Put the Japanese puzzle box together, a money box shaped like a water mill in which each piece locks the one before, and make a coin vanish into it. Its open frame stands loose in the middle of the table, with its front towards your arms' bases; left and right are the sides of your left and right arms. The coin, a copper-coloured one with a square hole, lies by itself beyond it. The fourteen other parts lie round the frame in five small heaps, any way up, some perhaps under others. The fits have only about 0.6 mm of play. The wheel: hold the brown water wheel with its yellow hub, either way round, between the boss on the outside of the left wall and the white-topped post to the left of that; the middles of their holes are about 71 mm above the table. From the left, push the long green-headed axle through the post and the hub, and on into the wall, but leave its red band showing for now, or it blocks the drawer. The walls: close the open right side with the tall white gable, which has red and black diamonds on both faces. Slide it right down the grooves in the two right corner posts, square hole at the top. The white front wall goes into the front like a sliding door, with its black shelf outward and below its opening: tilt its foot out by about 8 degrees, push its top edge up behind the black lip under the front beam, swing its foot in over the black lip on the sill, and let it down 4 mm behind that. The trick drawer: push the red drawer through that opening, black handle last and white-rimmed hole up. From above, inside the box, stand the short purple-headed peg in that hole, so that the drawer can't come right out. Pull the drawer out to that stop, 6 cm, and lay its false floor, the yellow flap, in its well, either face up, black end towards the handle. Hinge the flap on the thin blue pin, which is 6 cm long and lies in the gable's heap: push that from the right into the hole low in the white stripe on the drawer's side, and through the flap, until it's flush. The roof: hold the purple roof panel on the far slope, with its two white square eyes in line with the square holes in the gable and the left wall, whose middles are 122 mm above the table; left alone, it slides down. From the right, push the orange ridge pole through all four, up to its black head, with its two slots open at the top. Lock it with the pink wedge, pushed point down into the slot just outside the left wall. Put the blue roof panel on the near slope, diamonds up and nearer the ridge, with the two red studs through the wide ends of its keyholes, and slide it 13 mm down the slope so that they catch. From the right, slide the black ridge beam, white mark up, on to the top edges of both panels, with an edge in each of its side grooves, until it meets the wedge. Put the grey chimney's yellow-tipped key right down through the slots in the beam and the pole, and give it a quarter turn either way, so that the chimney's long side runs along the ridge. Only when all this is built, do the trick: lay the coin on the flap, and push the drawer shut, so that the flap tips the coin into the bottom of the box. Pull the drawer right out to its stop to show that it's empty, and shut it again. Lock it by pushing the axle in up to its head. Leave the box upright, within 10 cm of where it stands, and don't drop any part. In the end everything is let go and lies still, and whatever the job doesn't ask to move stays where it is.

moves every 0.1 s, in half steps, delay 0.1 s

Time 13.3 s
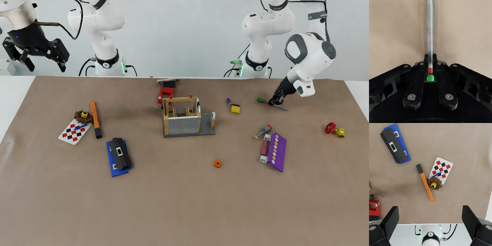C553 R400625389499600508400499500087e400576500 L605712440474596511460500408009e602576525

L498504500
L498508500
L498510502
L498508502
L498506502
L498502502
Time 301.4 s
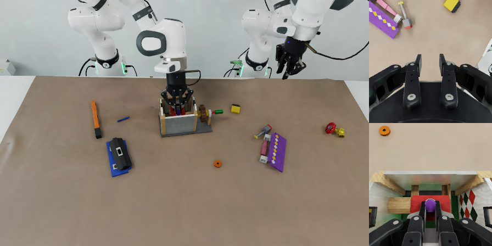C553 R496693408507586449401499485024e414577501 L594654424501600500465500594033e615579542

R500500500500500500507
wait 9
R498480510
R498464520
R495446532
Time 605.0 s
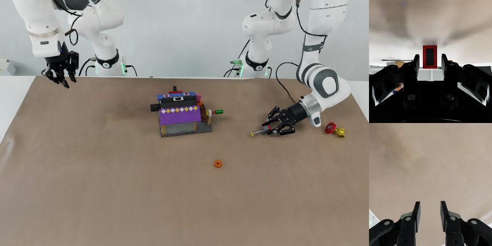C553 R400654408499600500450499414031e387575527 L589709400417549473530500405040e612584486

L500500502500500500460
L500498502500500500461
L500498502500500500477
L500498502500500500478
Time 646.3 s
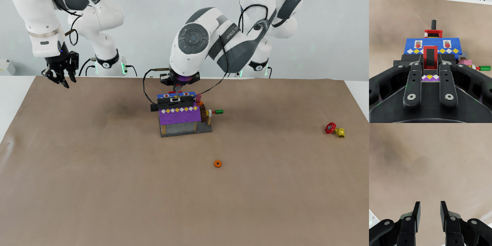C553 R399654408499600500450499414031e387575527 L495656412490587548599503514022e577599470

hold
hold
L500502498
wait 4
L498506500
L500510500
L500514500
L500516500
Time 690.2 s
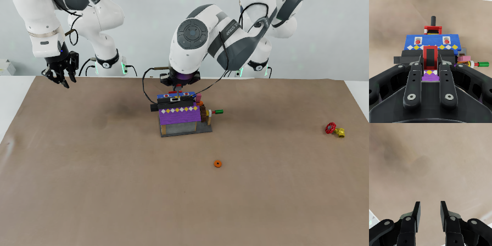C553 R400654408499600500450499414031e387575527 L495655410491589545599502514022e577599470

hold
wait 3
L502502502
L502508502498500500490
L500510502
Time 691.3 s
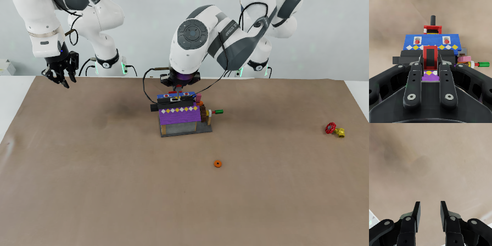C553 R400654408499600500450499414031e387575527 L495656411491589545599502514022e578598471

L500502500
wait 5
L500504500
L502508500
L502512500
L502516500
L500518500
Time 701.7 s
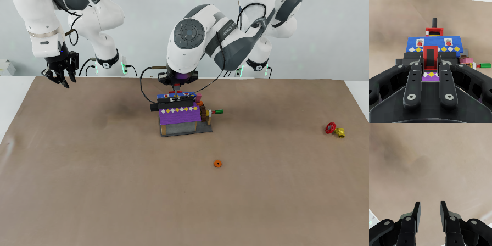C553 R400654408499600500450499414031e387575527 L493656411492588546599503513022e576600469

L498502494
L498502496
L498502496
L498502496
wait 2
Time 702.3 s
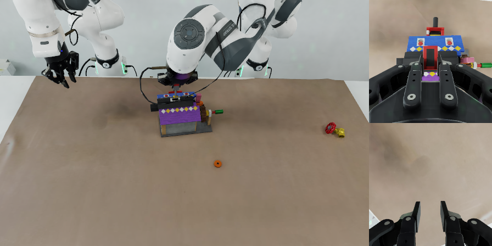C553 R400654408499600500450499414031e387575527 L493655411491589546599503513022e576600469

hold
hold
hold
hold
hold
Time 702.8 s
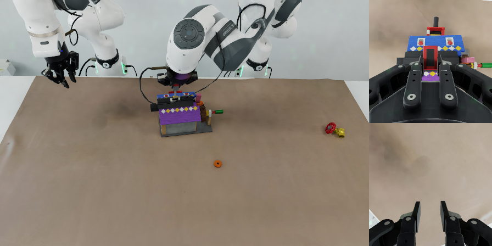C553 R400654408499600500450499414031e387575527 L493656411491589545599503514022e576600469

L498506498
L496508496
L496508498
L496506498
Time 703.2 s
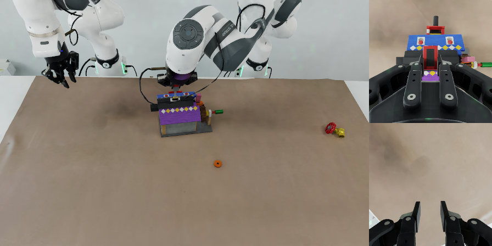C553 R400654408499600500450499414031e387575527 L492657410491589545599502514022e576600469

hold
hold
hold
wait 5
L500506502
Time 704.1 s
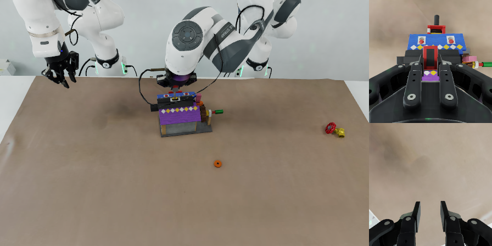C553 R400654408499600500450499414031e387575527 L492657410491589545599503514022e576601469

L502510502
L502510500
L502508500
L502506502
L502504502
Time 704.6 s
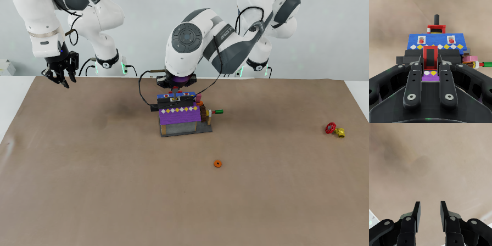C553 R400654408499600500450499414031e387575527 L492658410491589545599502514022e575601468

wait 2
L502502504
L504502504
L504502504
L504500504
L504498504
L504496502
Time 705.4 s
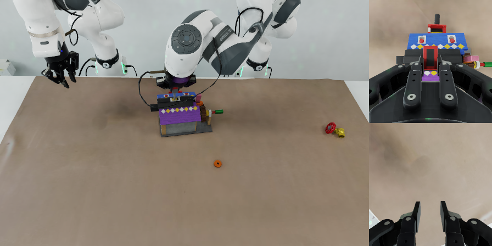C553 R400654408499600500450499414031e387575527 L492659410491589545599502514022e576601469

L504496502
L504496502
L504496502
L504498500
hold
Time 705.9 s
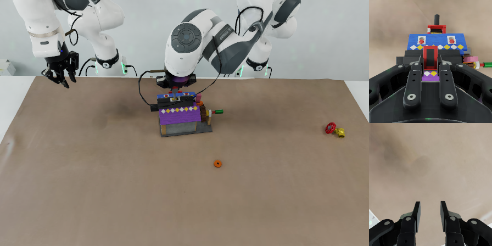C553 R400654408499600500450499414031e387575527 L492658410492589545599502514022e576601469

hold
hold
L502506498
L502512500
L502510500
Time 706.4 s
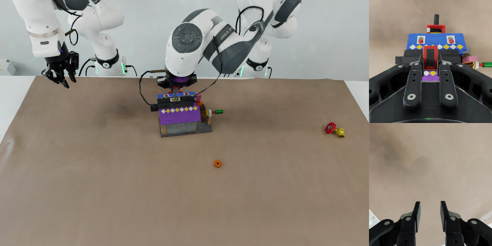C553 R400654408499600500450499414031e387575527 L492659410492589545599502514022e576600469

L502506502
hold
hold
L502502502
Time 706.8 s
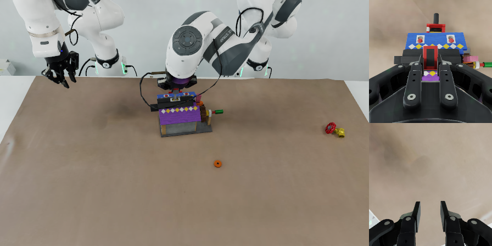C553 R400654408499600500450499414031e387575527 L493660410492589545599502514022e576600469

L506506502
L506506502
L504504502
hold
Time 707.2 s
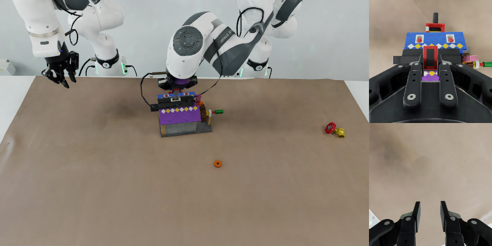C553 R400654408499600500450499414031e387575527 L493661410492589545599502514022e577600469

hold
L504502502
L506504504
L506504504
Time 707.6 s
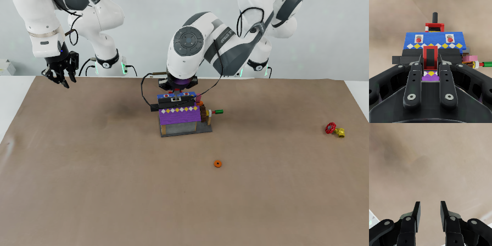C553 R400654408499600500450499414031e387575527 L494661410492589545599502514022e577599470

L504502504
hold
hold
L500502502
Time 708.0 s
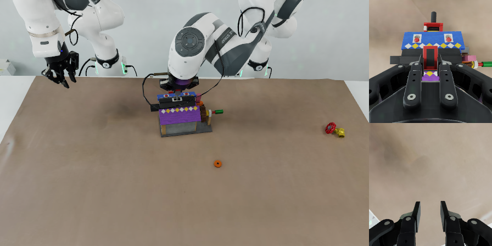C553 R400654408499600500450499414031e387575527 L494662410492589544599502514022e578599470

L502504504
L504506504
L506506504
L504502504
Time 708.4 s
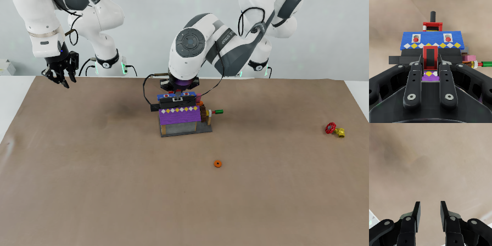C553 R400654408499600500450499414031e387575527 L495662411492589544599502514022e578598471

L502500504
L500498504
L498498504
L498498504
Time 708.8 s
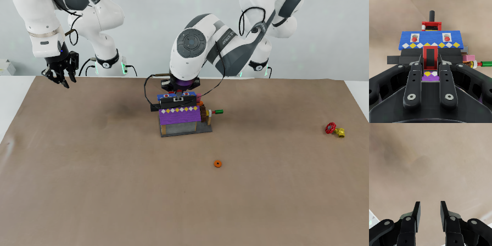C553 R400654408499600500450499414031e387575527 L496663411492589544599502513022e578598471

L498498504
L498498504
hold
hold
hold
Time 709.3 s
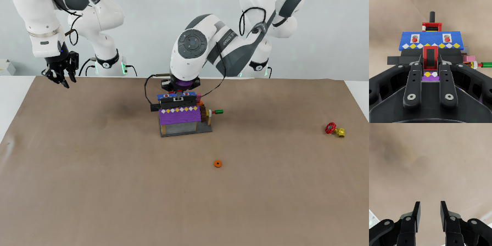C553 R400654408499600500450499414031e387575527 L496663411492589545599502514022e579598471

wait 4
L500506502
L500512502
L500512502
L498510502
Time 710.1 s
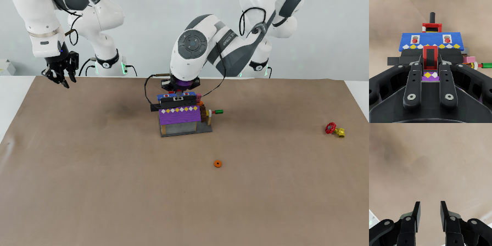C553 R400654408499600500450499414031e387575527 L495663412492589545599502514022e579597471

L498506500
L498504500
L498504500
L498504500
hold
L500506500
L500510500
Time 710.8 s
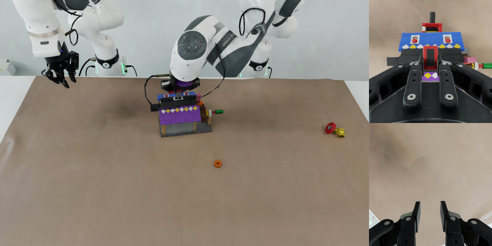C553 R400654408499600500450499414031e387575527 L495664412491589545599502514022e579597471

L500512500
L500514498
L500516498
L502518498
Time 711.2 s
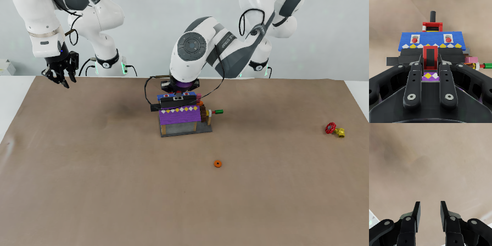C553 R400654408499600500450499414031e387575527 L495665412491589545599503514022e579597471

L502520498
L502522498
L500520500
L500524502
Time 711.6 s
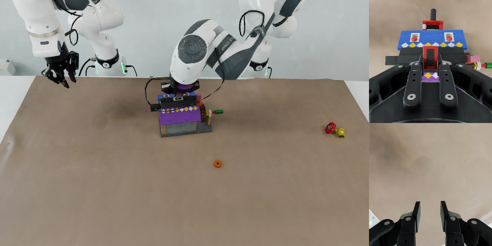C553 R400654408499600500450499414031e387575527 L495667411491589545599503514022e579597471

L500528502
L500526502
L500524500
L500520500
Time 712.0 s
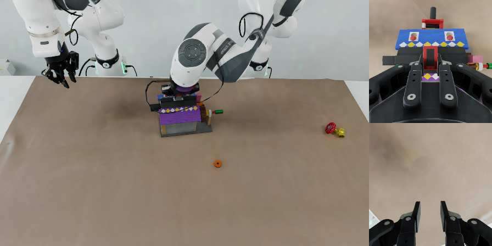C553 R400654408499600500450499414031e387575527 L495670411491589545599503514022e579597471

L500516500
L500518498
L500518498
L500516498
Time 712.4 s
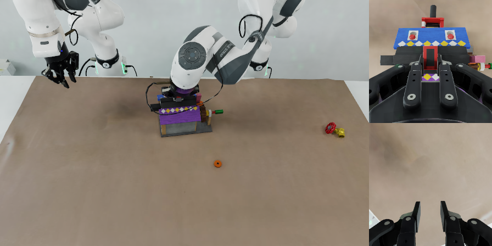C553 R400654408499600500450499414031e387575527 L495672411491589545599503514022e579597472

L500516498
L498516498
L500516498
L500516498
L500516498
L500516498
L500516498
L500516498
L500510500500490500490
L502504500498482502490
L502504500498472500490
L502504500498464498490
L502504500498460498490
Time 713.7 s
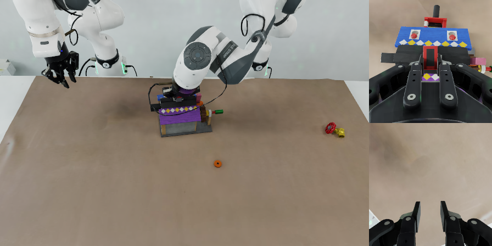C553 R400654408499600500450499414031e387575527 L495672411485589543597505524022e581595473

L502504500500458498490
L502504500500458498490
L502504500500458498490
L502504502500458496490
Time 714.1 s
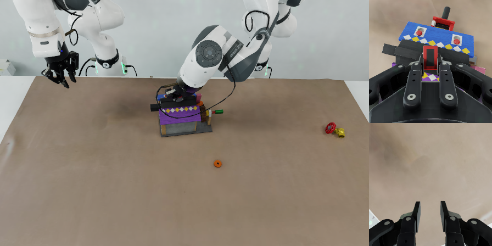C553 R400654408499600500450499414031e387575527 L495672411476589540590505542022e584591478

L504504502498458496490
L504504502498458496490
L504504502500458496490
L504504502500458498490
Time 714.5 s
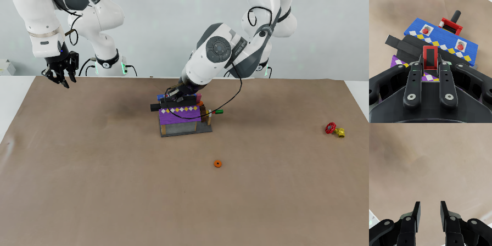C553 R400654408499600500450499414031e387575527 L495672411469589534580505560022e586587483

L504504502500458498490
L504504502500458498490
L504504502500458496490
L504504502500458496490
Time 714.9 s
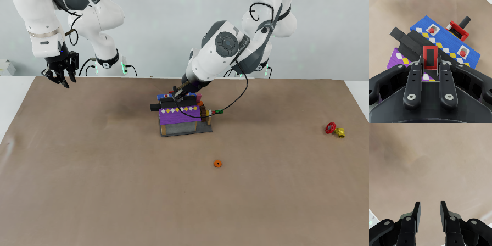C553 R400654408499600500450499414031e387575527 L495672411463589528566505575022e587584488

L506504502500460496490
L506502502500460498490
L504502502500460498490
L504502502500460498490
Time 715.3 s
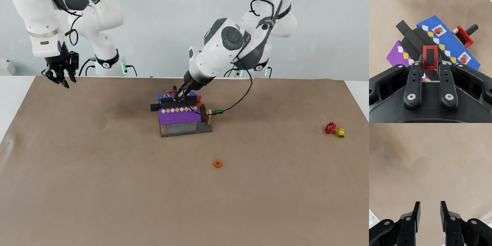C553 R400654408499600500450499414031e387575527 L495672411458588520549504587022e589582494

L504502502500460498490
L504502502500460496490
L504502502500460496490
L502502502500460496490
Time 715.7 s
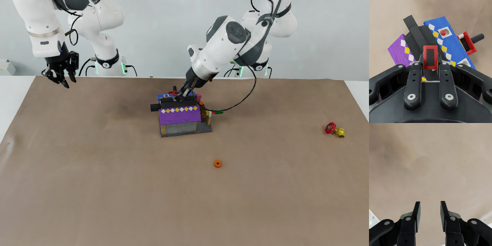C553 R400654408499600500450499414031e387575527 L495672411455588511531504595022e590580499

L502502502500460498490
L500502502500460498490
L500502502500460498490
L498502502500462498490
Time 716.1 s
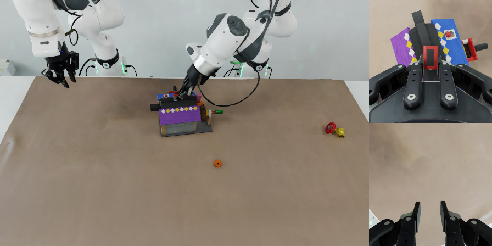C553 R400654408499600500450499414031e387575527 L496672411454589502511503599022e590578504

L496502502500462498490
L496502502500462498490
L496502502498462498490
L496502502498472498490
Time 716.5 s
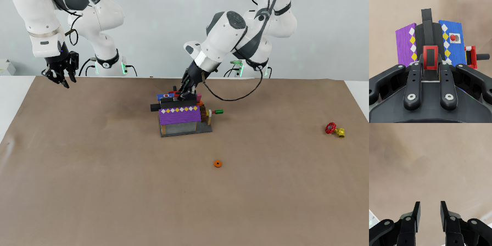C553 R400654408499600500450499414031e387575527 L496672411453588493490502600022e591578508

L496502502498484496490
L496502502498494496490
L494502502
L494502502
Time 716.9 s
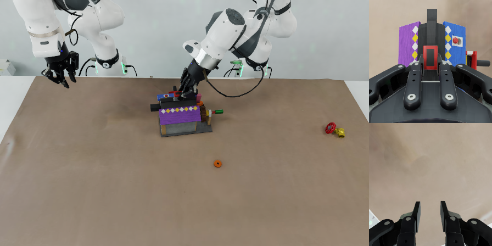C553 R400654408499600500450499414031e387575527 L496672411453588490484503599022e591577509

L494502502
L494502502
L494502502
L498502500500500498490
L500500498500500500490
L500500498500500500516
L500500498500500500516
L500500498500500500516
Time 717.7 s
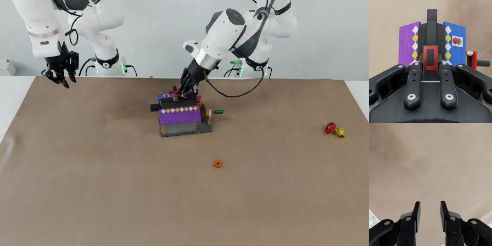C553 R400654408499600500450499414031e387575527 L497672411453588490483503599029e591577509

L496496498500500500510
L488488498
L484484500
L484484500
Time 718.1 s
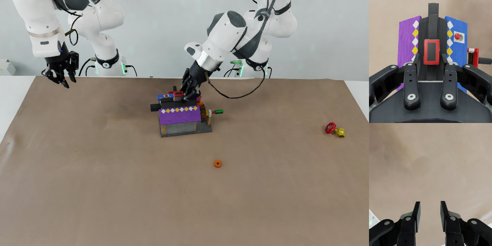C553 R400654408499600500450499414031e387575527 L498673411454588490482502598038e591577509

L486486500
L490490500
L494496500
hold
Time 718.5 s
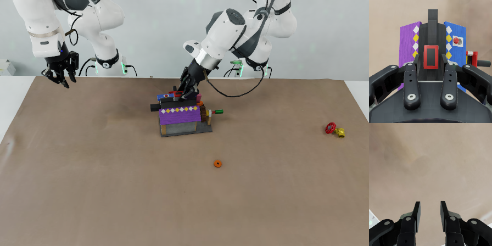C553 R400654408499600500450499414031e387575527 L496671411453588489483503599038e591577509

hold
hold
L512484502
L522464504
L534446499500502498500
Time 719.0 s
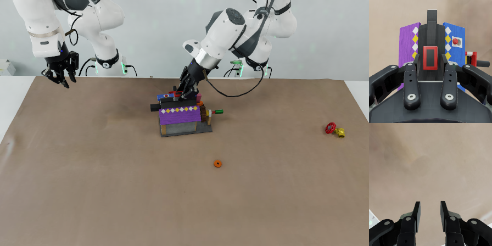C553 R400654408499600500450499414031e387575527 L496670411453588490484502599038e592577510

L544434497498504496500
L552438473494514486500
L559450449490524478500
L551466445490524480500
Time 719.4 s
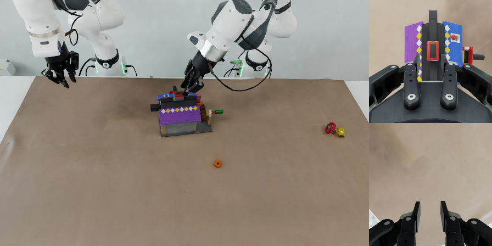C553 R400654408499600500450499414031e387575527 L503661410457590491489505599038e593576513

L547484431492526480500
L545502421494528480500
L539512419496528480500
L539524411496530480509
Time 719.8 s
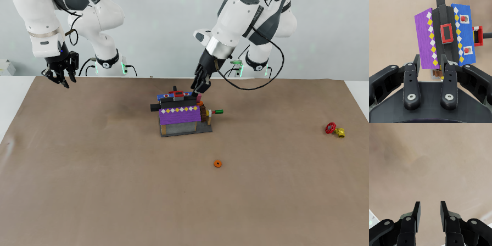C553 R400654408499600500450499414031e387575527 L511657401466594491502510599038e593577509

L539532409496530480509
L541536409498530480509
L539546411498530482500
L539554413500528482500
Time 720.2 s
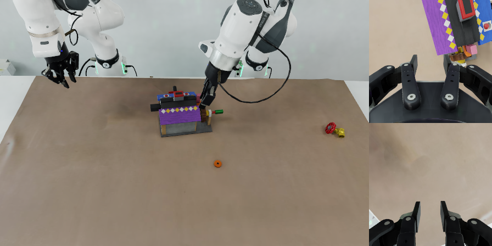C553 R400654408499600500450499414031e387575527 L518661390476597493518511598047e592580499

L539560413500528482500
L525548434500522488500
L523552438500520490500
L525560440500522488500
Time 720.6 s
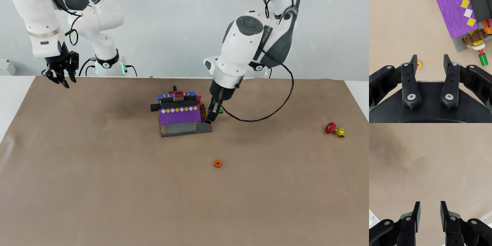C553 R400654408499600500450499414031e387575527 L523669381483598495529510595047e590583489

L531568438500524486500
L523556448502518490500
L521564448502518490500
L521570448502518490500
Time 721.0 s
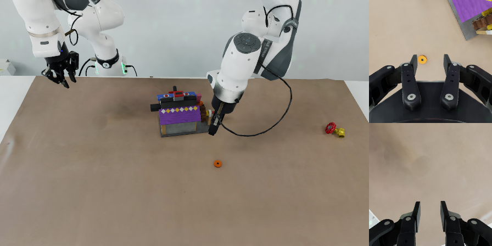C553 R400654408499600500450499414031e387575527 L528677374489599496538508592047e589587482

L525580446502520488500
L517564456502516492500
L515570456502516492500
L515576456502516492500
